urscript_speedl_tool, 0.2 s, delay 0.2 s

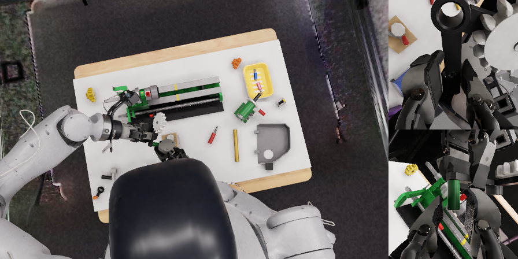R -106 1165 121, -74 -15 65, 55 -71 45, 25. L -126 1142 153, 81 59 -4, 55 -77 -32, 17. Camera 1361, 0 99 15, 100 0 0

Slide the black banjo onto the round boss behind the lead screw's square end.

speedl(in_tool([-0.005, 0.002, 0.000, 0.00, 0.00, 0.00]), a=5) # right
rq_move(205) # right
speedl(in_tool([0.000, 0.000, 0.000, 0.00, 0.00, 0.00]), a=5) # left
rq_move(255) # left
